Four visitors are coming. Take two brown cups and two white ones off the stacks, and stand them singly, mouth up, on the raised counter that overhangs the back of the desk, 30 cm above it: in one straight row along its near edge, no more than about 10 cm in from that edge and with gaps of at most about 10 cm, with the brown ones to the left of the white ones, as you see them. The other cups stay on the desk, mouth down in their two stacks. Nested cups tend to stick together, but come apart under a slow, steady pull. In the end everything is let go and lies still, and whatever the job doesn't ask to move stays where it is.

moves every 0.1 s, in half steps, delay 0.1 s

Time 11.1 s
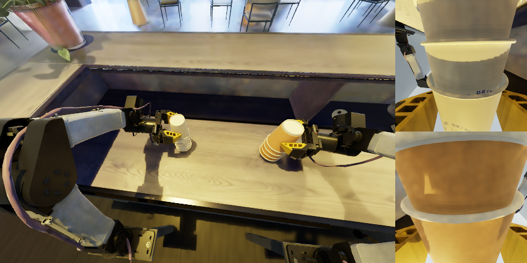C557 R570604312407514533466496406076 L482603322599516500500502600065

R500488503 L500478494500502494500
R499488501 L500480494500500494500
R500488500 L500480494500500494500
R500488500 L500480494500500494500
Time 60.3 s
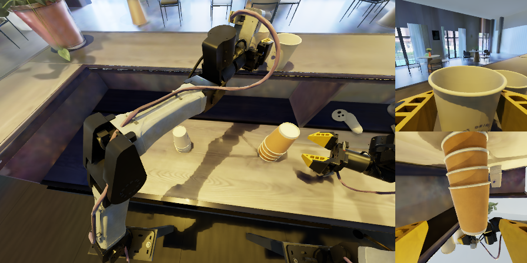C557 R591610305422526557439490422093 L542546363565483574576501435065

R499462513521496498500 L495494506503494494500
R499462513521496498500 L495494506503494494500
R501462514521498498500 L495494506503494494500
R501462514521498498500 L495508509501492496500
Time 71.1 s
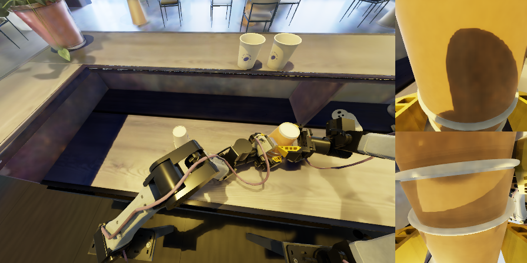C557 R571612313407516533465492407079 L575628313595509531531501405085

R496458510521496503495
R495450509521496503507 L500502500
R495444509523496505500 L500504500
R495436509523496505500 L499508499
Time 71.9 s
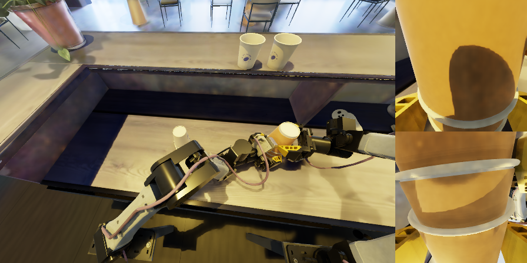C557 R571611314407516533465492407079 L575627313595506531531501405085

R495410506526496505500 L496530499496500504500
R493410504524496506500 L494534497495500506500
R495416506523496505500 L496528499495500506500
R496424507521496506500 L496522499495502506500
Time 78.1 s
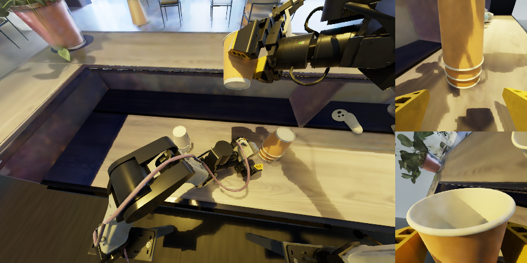C557 R520544333424535555559572537079 L554627305593522530531500405094

R450358557619516496500
R452366554617520497500
R454374553612524497500
R457376550610528499500
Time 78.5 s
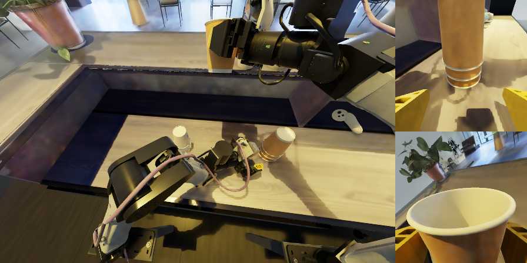C557 R510540342428517567567543560079 L554627305593521530530500405094

R452382551603530500500
R450386551599532502500
R434390562587528507500
R422384569580526511500
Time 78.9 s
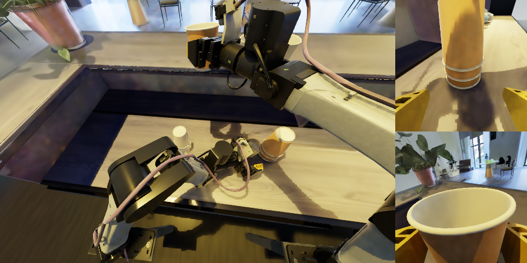C557 R498545355436503577576512563079 L554627305593521530530500405094

R433394558562516519500
R452414540545506522500
R478420515532500524500
R494412500528498526500
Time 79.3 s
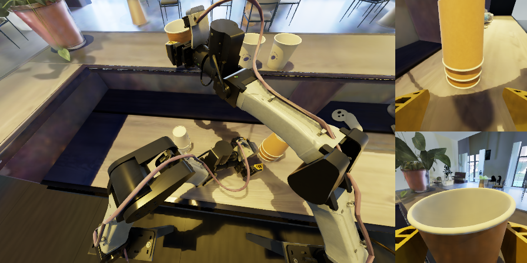C557 R484548369440490579580498560079 L554627305593521530530500405094

R505406486526498525500
R510398477525498523500
R513398474523498522500
R513398474523498522500
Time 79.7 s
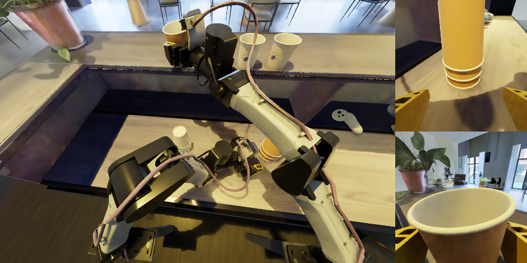C557 R482549371440488579580498560079 L554627305593521530530500405094

R513402474523498522500
R512406476523498522500
R512408476523498522500
R512408476523498522500
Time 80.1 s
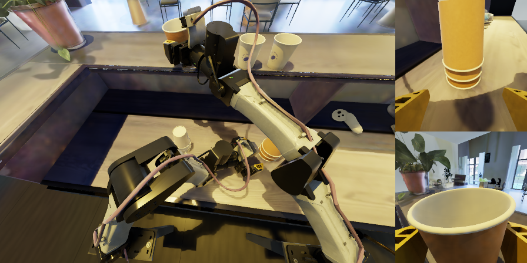C557 R482548371440488579580498560079 L554627306593521530531500405094

R512408476523498522500
R512408476523498522500
R512410476523498522500
R512410476523498522500
R512416478521498519500
R512420478519498518500
R512422478519498518500
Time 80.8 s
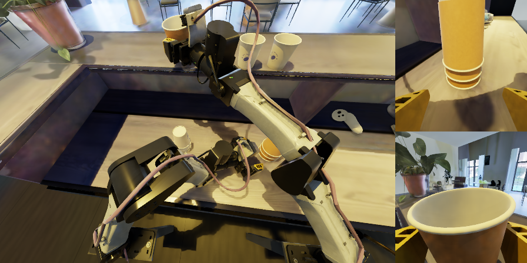C557 R482546371440485579580498560079 L554627306593521530531500405094

R511428480518498516500
R511428480518498516500
R509428478518498516500
R511428480518498516500
R511428480518498516500
R511428480518498516500
R511428480518498516500
R511428480518498516500
R511430480518498516500
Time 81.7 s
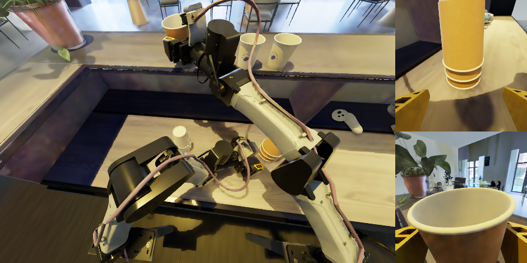C557 R482545371441484579580498560079 L554627306593521530531500405094

R509436481515498514500
R508446483512500511500
R507454484509500508500
R505464486507500507500
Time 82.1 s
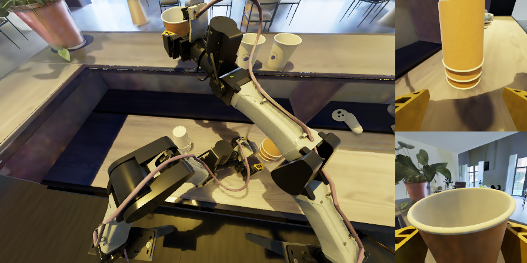C557 R483541370441478578580499560079 L554627306593521530531500405094

R505466488507500507500
R504466487507500507500
R505468488506500505500
R505468488506500505500
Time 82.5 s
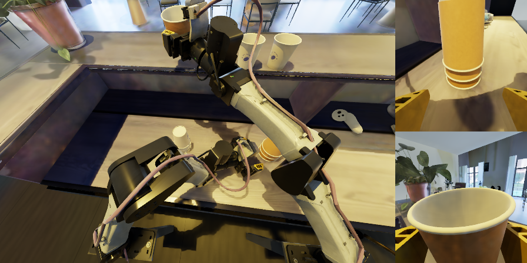C557 R483541370441478578580499560079 L554627306593521530531500405094

R505482488500500506500
R505498491496500504500
R505512491493500504500
R507506490495500506500
R510498490495500509500
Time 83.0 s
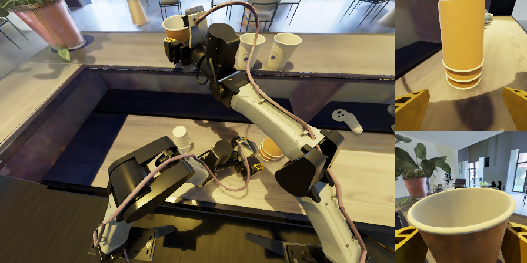C557 R482547371441483579580501560079 L554627306593521530531500405094

R511490488495502509500
R511488488496502507500
R510496490495502506500
R505500491496502504500
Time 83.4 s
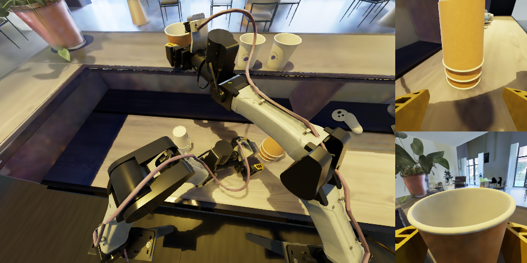C557 R483550370441485580580505560079 L554627306593521530531500405094

R504502493
R503500494496500502515
R503498494497500500515
R503494494497500500509
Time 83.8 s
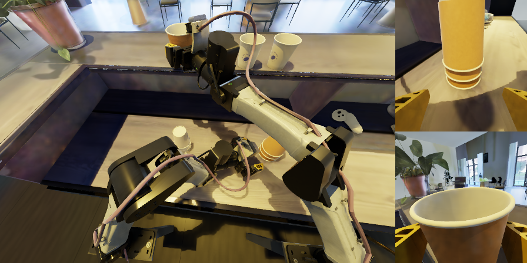C557 R483551370442485580580507560089 L554627306593521530531500405094

R501490493
R509478481500500503500
R517466470504500504500
R536454441503498506500
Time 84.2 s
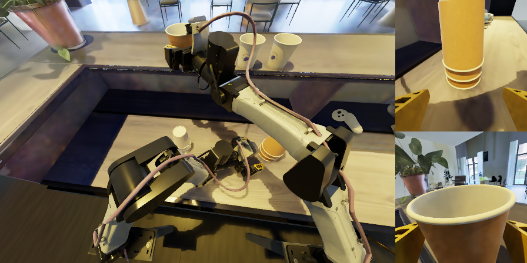C557 R484552370442487580580508560093 L554627306593521530531500405094

R552432417506496508500
R571426391499492513500
R580428378492488514500
R595466378470482518500
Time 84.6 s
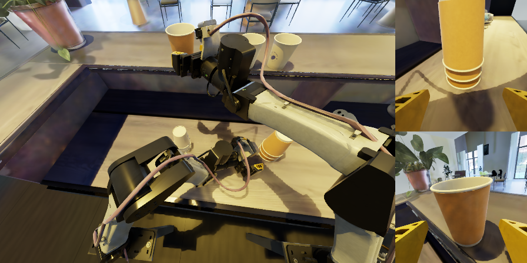C557 R492551358441493580579511560093 L554627306593521530531500405094

R603504386450478519500
R607542406429478521500
R603572421414480522500
R591584429407482523500
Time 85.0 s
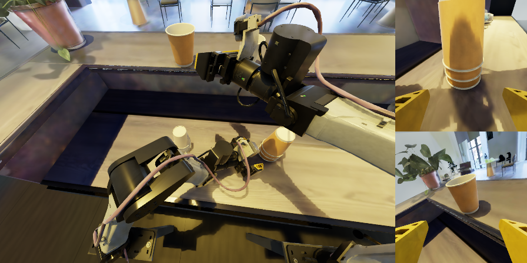C557 R509548341435503576573532561093 L554627306593521530531500405094

R581588428405484523500
R578578428406490527500
R577568426409494530500
R575562428413500531500
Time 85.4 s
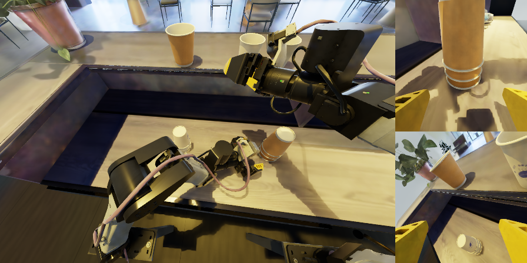C557 R525556333431525568565563542093 L554627306593521530531500405094

R572558431415502533500
R570556434418506536500
R568556435419508537500
R566554438421510538500
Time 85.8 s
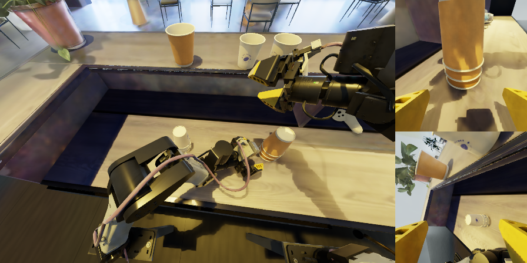C557 R538562326429537560553584511093 L554627306593521530531500405094

R561550440424512541500
R559546443425514542500
R557546444427514544500
R556544448431516545500
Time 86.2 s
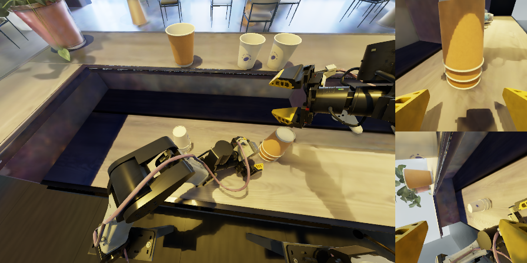C557 R550568320428544554535590474093 L554627306593521530531500405094

R555544450432518546500
R553544451434520551500
R551540454437520550500
R549540459440520553500
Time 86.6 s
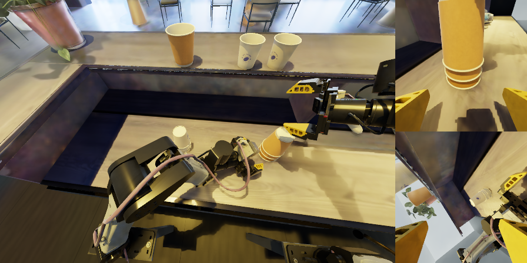C557 R562575316426544551510582443093 L554627306593521530531500405094

R547538462441520554500
R547542464441522557500
R547544467443522559500
R547548470444522560500
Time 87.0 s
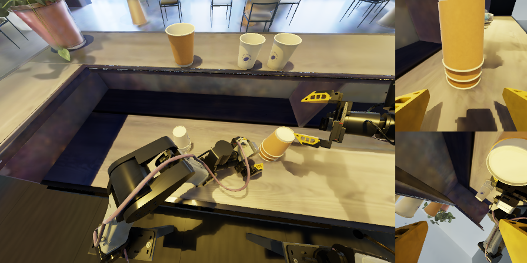C557 R573581312424540551482563424093 L554627306593521530531500405094

R547550476446520561500
R552554480450520563500
R556556481454522564500
R567568478461526562500
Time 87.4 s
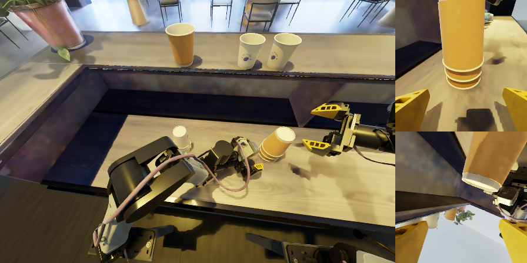C557 R583589310423533554456534417093 L554627306593521530531500405094

R580574476467530559500
R557580482478522545500
R528582488484512532500
R490566490491498522500
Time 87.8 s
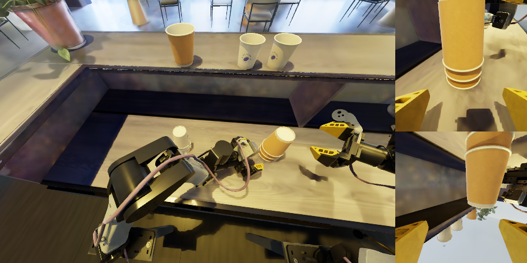C557 R596602308427525563436507423093 L554627306593521530531500405094

R474550492492492517500
R476526494496492513500
R477512490498492511500
R484506488498496511500
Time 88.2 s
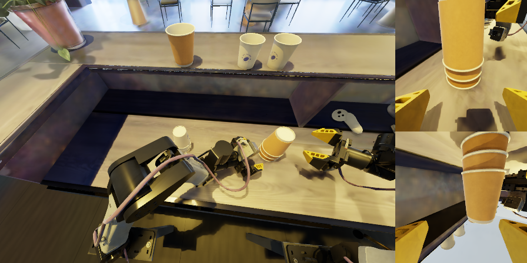C557 R595610308425525562437502423093 L554627306593521530531500405094

R485506486496496513500
R485506486496496513500
R484506485496496513500
R484506485496496513500
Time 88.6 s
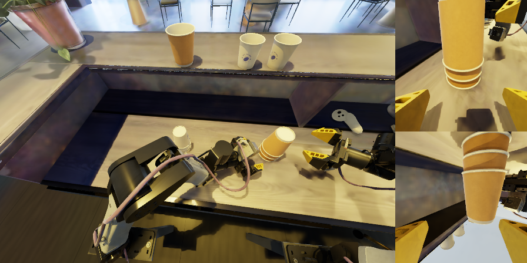C557 R595610309425525562437503422093 L554627306593521530531500405094

R484506485495496514500
R484506485495496514500
R484506485495496514500
R484506485493496513500
R484506485493496513500
R484506485493496513500
R484508485493496513500
R484508485493496513500
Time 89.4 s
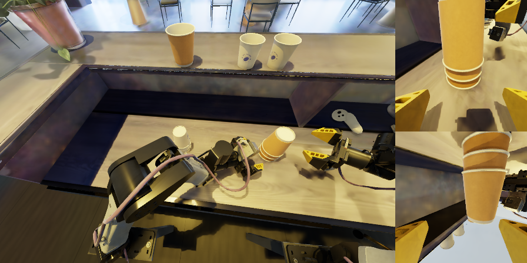C557 R595610309425524562437503422093 L554627306593521530531500405094

R485506486495496512500
R487506488496496510500
R487506488496496510500
R487506488496498510500
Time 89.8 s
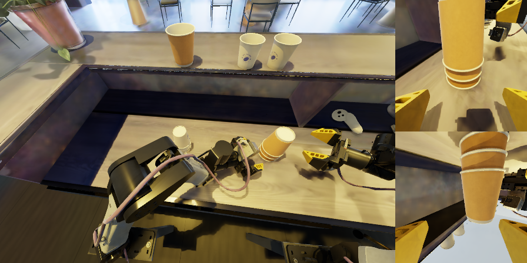C557 R595610308425524561437501422093 L554627306593521530531500405094

R488504489497498509500
R488504489497498509500
R490500490499496507500
R490500490499496507500
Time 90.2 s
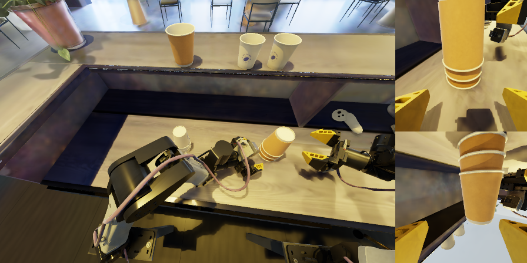C557 R595610308424524561437500422093 L554627306593521530531500405094

R490500490499496507500
R491500492499498507500
R491500495499498507500
R491500492499498507500
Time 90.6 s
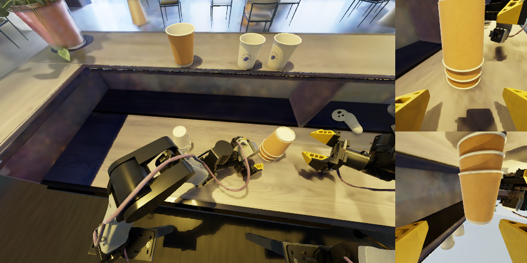C557 R594611308424524561437500422093 L554627306593521530531500405094

R465504497499488510500 L522508509500500497500
R441510502500478511500 L543514518501500493500
R421516509501470514500 L560520523503500491500
R420516510501468517500 L566520520503498491500
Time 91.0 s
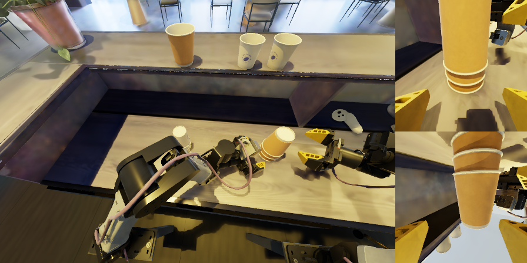C557 R589612308420523556443499418093 L558629308593519530531500405094

R426510515503468517500 L567514516503498491500
R429504521506468514500 L570512513501500490500
R438500519506472514500 L558512511500498492500
R447500513506478511500 L547516511500498494500
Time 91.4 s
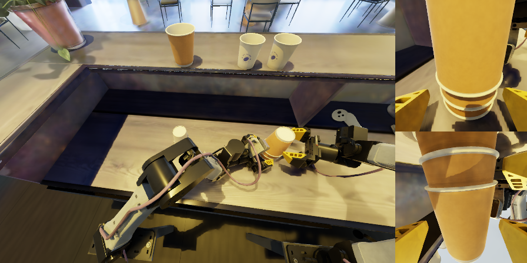C557 R576615311410518541458495409093 L569632312594514530530501405094

R463498507505484510500 L533514506
R473498505505488510500 L526510502
R486496503502492510495 L515508498497498500495
R493496499500496508495 L508508497496498502495
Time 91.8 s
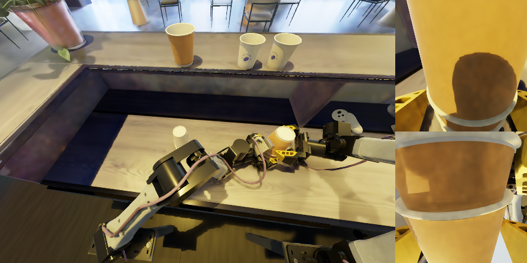C557 R570616313407516533466497406092 L574633314595511530530501405093

R497494497499498507494 L505512494496498502494
R496494496499498507494 L504510496496498502494
R496494496499498507494 L503510497497498503494
R496496493499498507494 L503508500497498503494
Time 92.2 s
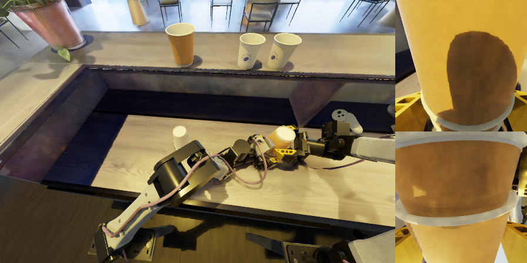C557 R570616314407515533466498406084 L575633313595511529530500404085

R494496492499496507494 L503508500497498503495
R495496490496496507494 L503510500497498503495
R495496490496496507494 L503510500497498503507
R494498489495498509494 L504510498
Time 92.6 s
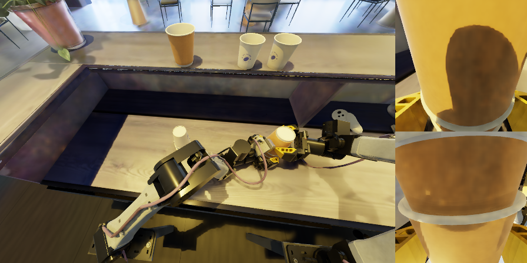C557 R570616314407515533466499406077 L575633313595511529530500404084

R494498489495498509495 L503510497
R494500489495498509495 L503510497
R494490489495498509507 L501512499
R494484489495498509500 L501516499
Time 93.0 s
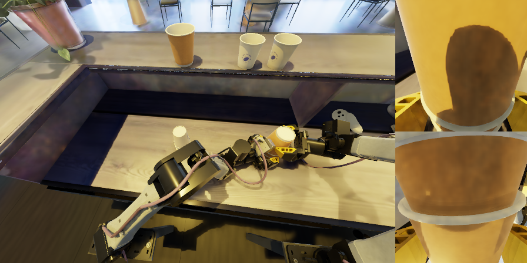C557 R571616314407515533466499406076 L575633313595511530530500405084

R494476489495498509500 L500518497
R494470489495498509500 L500520497
R494462489496498507500 L500524497
R495456490496496507500 L500526497
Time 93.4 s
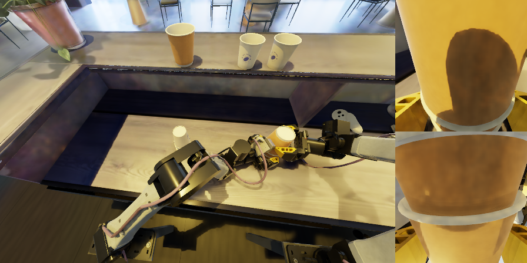C557 R571616315407515533466499406076 L575633313595510530530500405084

R495450490496496507500 L498530496
R495448490496496510500 L497538494497498506500
R495450487496498510500 L496546493496498510500
R495448487496498510500 L497550492495500512500
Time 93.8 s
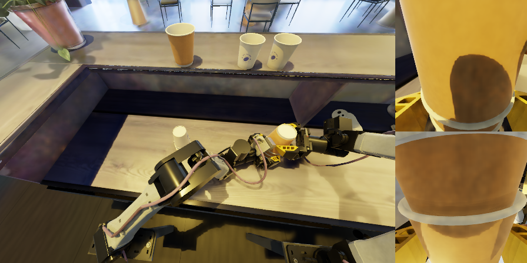C557 R571613315407516533467499406076 L575631314595506530530500405084

R494448489496498510500 L496552493493498513500
R494446489496498513500 L496558493493498516500
R494446489496498513500 L494562492492498517500
R494446489495498514500 L493564493492498517500
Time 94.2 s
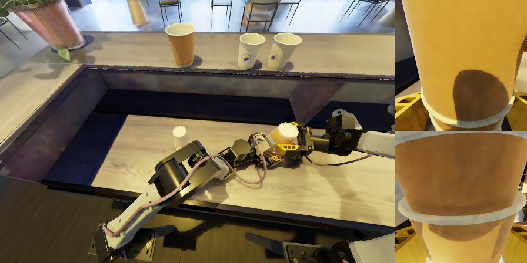C557 R571611315407517533466500406076 L576629314595504530530500405084

R495454490498498511500 L493554493493498516500
R497468492497498509500 L496530496497498509500
R497476492499498507500 L496530496496498510500
R497476494499498507500 L496530493496498510500
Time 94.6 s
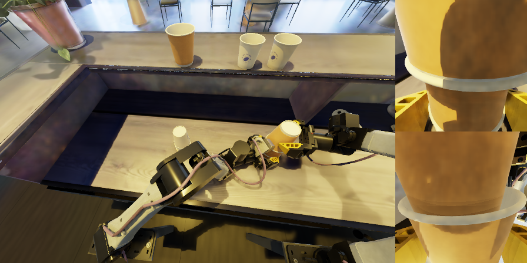C557 R570607314407515533466497406076 L575633314595507530530499405084

R497478494502498507500 L496530493496498510500
R497478494502498507500 L497530494496498510500
R497478494502498507500 L496530496496498510500
R497478494502498507500 L496530496496498510500
R497478494502498507500 L496530496496498510500
R497478494502498507500 L497530494496498510500
R497478494502498507500 L496530496496498510500
R497480494503498506500 L496530496496498510500
